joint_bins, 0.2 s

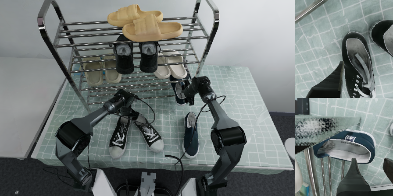R joints 14 103 -94 1 64 90, 426 -199 175, 32 8 -94, -92 -22 -33, 48. L joints -31 96 -76 6 66 -19, 307 128 120, 12 6 -99, -34 -94 -10, 89. Camera -113 10 907, 57 1 -82, 5 -100 3

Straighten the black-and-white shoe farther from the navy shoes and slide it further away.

128 128 128 128 128 128 129 131 124 134 124 126 120 240
